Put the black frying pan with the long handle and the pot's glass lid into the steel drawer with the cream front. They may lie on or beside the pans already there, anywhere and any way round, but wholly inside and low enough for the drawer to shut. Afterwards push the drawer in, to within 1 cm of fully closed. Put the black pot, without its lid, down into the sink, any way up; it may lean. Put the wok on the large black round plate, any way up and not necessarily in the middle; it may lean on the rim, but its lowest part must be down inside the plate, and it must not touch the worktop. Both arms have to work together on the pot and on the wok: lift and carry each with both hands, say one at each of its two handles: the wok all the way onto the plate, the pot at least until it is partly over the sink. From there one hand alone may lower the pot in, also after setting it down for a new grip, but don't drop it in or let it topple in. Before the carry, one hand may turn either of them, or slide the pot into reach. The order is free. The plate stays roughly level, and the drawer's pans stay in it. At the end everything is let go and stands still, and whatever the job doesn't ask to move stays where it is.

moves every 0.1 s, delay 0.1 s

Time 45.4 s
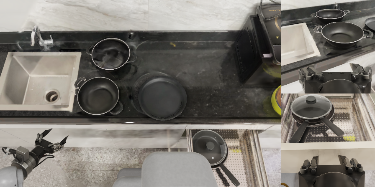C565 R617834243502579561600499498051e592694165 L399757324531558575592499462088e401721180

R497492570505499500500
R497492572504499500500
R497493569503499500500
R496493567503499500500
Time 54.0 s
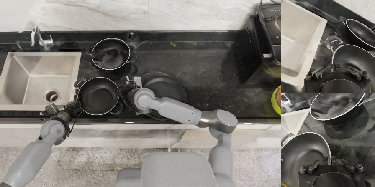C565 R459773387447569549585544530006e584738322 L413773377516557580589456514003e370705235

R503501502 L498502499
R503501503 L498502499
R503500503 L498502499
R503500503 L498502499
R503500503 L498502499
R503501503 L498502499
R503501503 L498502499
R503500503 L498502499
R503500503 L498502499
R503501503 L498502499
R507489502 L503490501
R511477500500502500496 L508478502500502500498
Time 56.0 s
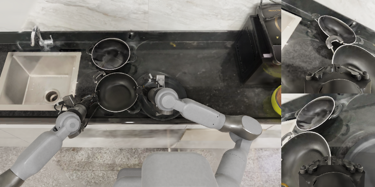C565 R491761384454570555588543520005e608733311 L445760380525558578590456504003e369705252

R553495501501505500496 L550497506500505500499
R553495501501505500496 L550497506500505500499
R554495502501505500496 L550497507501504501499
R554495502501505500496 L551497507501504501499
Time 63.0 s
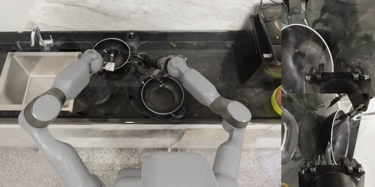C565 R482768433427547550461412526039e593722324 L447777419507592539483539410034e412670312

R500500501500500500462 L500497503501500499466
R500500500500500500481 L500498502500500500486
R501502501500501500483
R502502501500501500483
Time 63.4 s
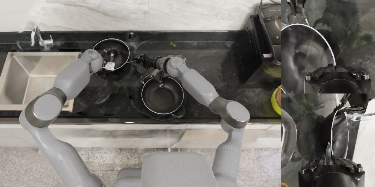C565 R482767432426546549462411526019e592722324 L447777419507592539483539410003e412670312

R502502501500501500483
R502502501
R502501501
R502501501
R502501501
R502501501
R501501501
R501501501
R501501501
R496489498500499499490 L496489496501499500499
R491476494 L492479491
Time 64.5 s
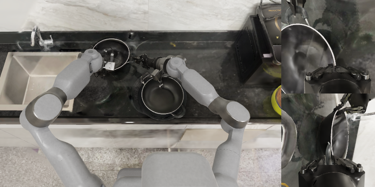C565 R482767432427547549461412526019e592722324 L446777418507592538483539410003e411669311

R480470488501497500490 L481472484501497500498
R473470483501496501490 L474471480501496500498
R466481476500496501490 L467482473500496500498
R462488473501496501490e490506503 L463489470501496500498
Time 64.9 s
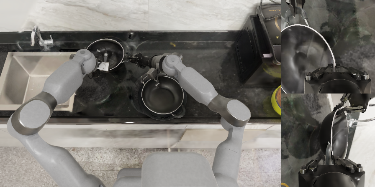C565 R472757426425547547460412524019e590720325 L437767411506592539487539409003e404665302

R459493470500496500490e487509503 L461494467501496500498
R459494470500496500490 L460495467500496501498
R460494471500496501490 L461495468500496501498
R460494470501496501490 L461495468501496500498e471510459
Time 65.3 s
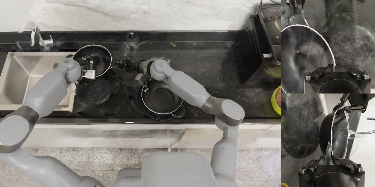C565 R455756415423547543459412523018e584721327 L422766398504592539492539408003e392665287

R460495469501496500490 L461496467501496500498e471514457
R461495470500496500490 L462496467501496500498
R461495471500496500490 L462496468501496500498
R461495471500496500490e476506503 L462495469501496500498
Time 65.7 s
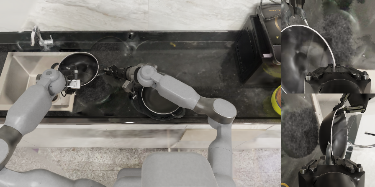C565 R438755403420546539458411520018e577722329 L406765384503592539496539408003e381670271

R461495471501496500490e475507502 L462495469501496501498
R461495472500496501490 L462495470501496501498
R465496475500497500490 L466496473501496500498
R469495478500497500490 L469495477501496500498e486543466
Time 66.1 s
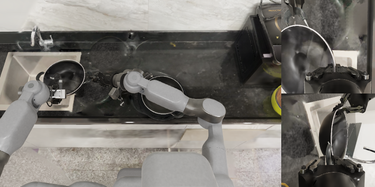C565 R422754392418547534457412518018e568724330 L391764371500592539500539408003e374679256

R483496489501498500523 L483496489e491530481
R496496499501500500523 L495496501
R499496500500500500519 L499495503
R497496495500499500506 L499495503
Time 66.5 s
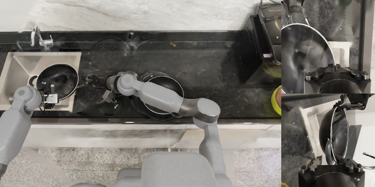C565 R419754391419547535456412518039e564724330 L386764368500592538502538408002e371687250

R496496495 L499496503
R495496495 L500498503
R496497495 L500498502
R498498497
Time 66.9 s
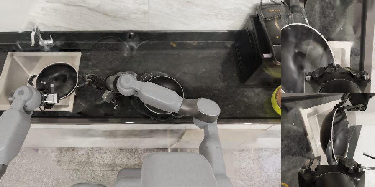C565 R418753390419547534456412518039e564724330 L386764369499592539502539408002e371687250

R499499499
hold
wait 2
R513492495
R527484490
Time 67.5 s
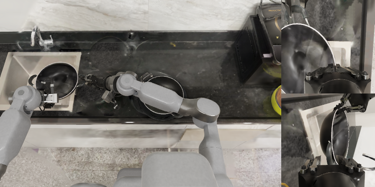C565 R420753388418547534456412518039e567723330 L386763369499592539502539408002e371686251

R537478490 L494501505499496499499
R539477486 L488502509498491499499
R541478489 L478503515496486500499
R540479492 L476505517494483499499
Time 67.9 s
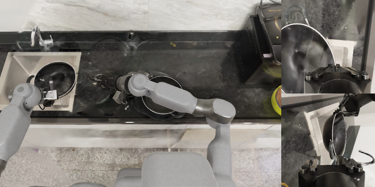C565 R436744384419547534457412518039e581721328 L383764372497593536514536408002e374681257

R537481493 L473505520494483499499
R535483494e531502489 L473505521495483499499
R520490496e517505493 L472507522495482499499
R505498498 L472508523494482499499
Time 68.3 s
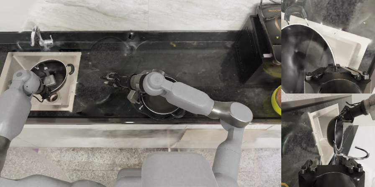C565 R449737383418547534457411518039e592720324 L374766381492596527538528412002e380673273

R500502498 L472513523494483499499
L473517524495484500499
L475527520496486500499
L478534518497489500499
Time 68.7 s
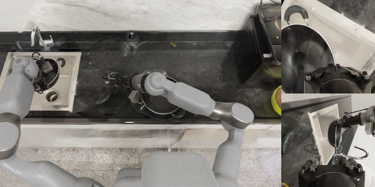C565 R449737382418547534457412518039e593720324 L366773391489598519557522421002e388675290

L485546511497493500499
L490553508498496501499
L496556503
L497555501
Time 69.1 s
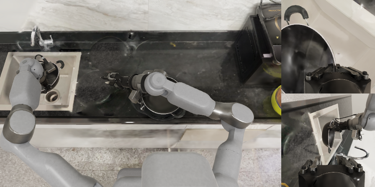C565 R449737382418547534457412518039e593720324 L363792395488598516562520424002e392685301

L497553499
L497551498
L496548498
L496547499
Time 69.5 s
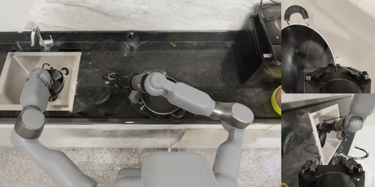C565 R449737382418547534457412518039e593720324 L363813396488598516562520424002e394697306

L496539498
L496531497
L495520499
L496514499
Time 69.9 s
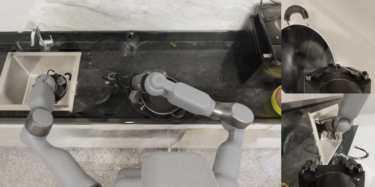C565 R449737382418547534457412518039e593720324 L363825395488598515562519424002e396705309

L496511500
L496511499
L496506499
L497502499
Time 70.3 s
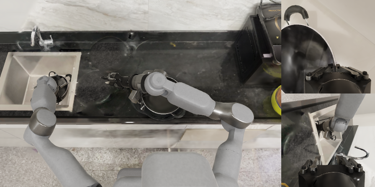C565 R449737382418547534457412518039e593720324 L363829396488598516562520424002e397708310

L498502498
L498502498
L498502498
L498502497
L498502497
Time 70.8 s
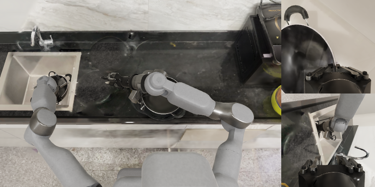C565 R449737382418547534457412518039e593720324 L362829396487598516562520424002e397709311

L499502497
L499501498
L499501498
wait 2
L500501499500500500535
L500501499500500500535
L500500500500500500526
L500500500500500500508
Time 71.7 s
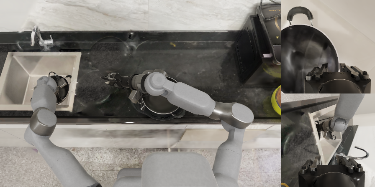C565 R449737382418547534457412518039e593720324 L362829396487598515562520424035e397708310

hold
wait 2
L502486498
L504472496
L506459496
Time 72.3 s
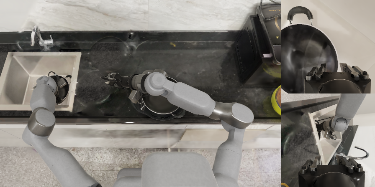C565 R449737382418547534457412518039e593720324 L362824395487598515563520425035e395704308

L509456495
L510451495
L510447495
L509444495
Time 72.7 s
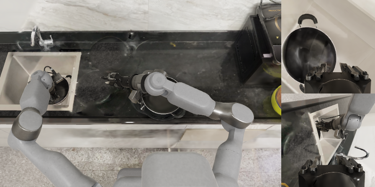C565 R449737382418547534457412518039e593720324 L365805392487598515563520425035e391690301

L509442495
L509442495
L509442495
L508448496
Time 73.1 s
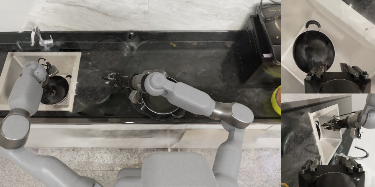C565 R449737382418547534457412518039e593720324 L368782389487598515563520424035e389678294

L506455497
L503476498
L501492500e504491499
L501501498e504494501
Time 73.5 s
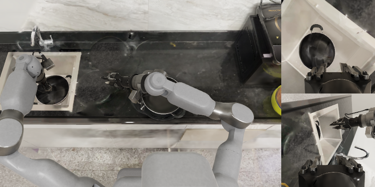C565 R449737382418547534457412518039e593720324 L369771388488598516563520425035e389672290

L501499500
L502499501
L502499501
L502499501
hold
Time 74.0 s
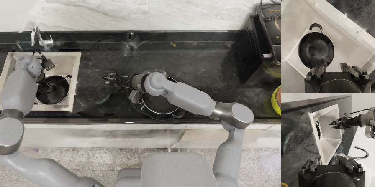C565 R449737382418547534457412518039e593720324 L369770388487598515563520425035e389671290

hold
hold
hold
hold
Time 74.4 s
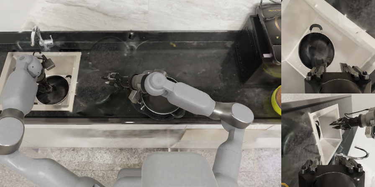C565 R449737382418547534457412518039e593720324 L369770388487598515562520424035e390671290

hold
hold
hold
hold
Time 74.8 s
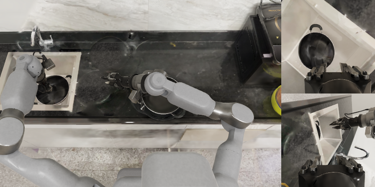C565 R449737382418547534457412518039e593720324 L369770388487598515562520424035e390671290

hold
hold
hold
hold
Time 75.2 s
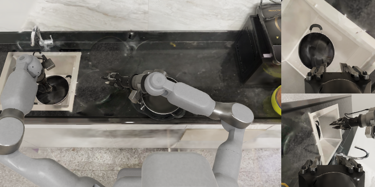C565 R449737382418547534457412518039e593720324 L369770388487598515562520424035e390671290

done
